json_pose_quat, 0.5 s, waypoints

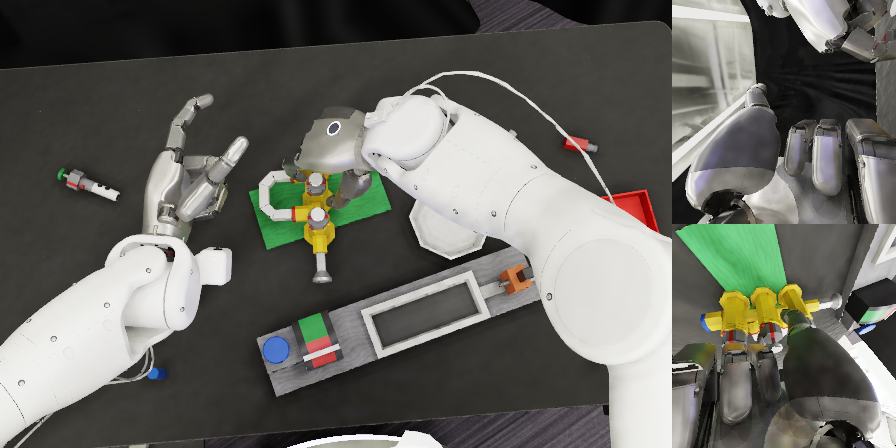R 521 4 75, -13 13 -98, -74 -68 0, 41, tips -51 -73 201, -49 -122 199, -28 -76 99, -8 -78 92, 10 -84 81. L 560 105 212, 51 -85 15, 77 37 -52, 95, tips -58 47 200, -61 161 198, -19 77 101, 2 79 94, 19 86 84. Camera 241 7 956, 25 -2 -97, -10 -100 0
{"right": {"position": [0.521, 0.004, 0.075], "rotation": [0.036, -0.911, 0.401, 0.086], "gripper": 0.041, "thumb": [-0.051, -0.073, 0.201], "index": [-0.049, -0.122, 0.199], "middle": [-0.028, -0.076, 0.099], "ring": [-0.008, -0.078, 0.092], "little": [0.010, -0.084, 0.081]}, "left": {"position": [0.560, 0.105, 0.212], "rotation": [0.534, 0.155, 0.633, -0.539], "gripper": 0.095, "thumb": [-0.058, 0.047, 0.200], "index": [-0.061, 0.161, 0.198], "middle": [-0.019, 0.077, 0.101], "ring": [0.002, 0.079, 0.094], "little": [0.019, 0.086, 0.084]}}

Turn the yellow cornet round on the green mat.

{"right": {"position": [0.524, 0.003, 0.158], "rotation": [0.038, -0.910, 0.403, 0.085], "gripper": 0.044, "index": [-0.049, -0.121, 0.199]}}
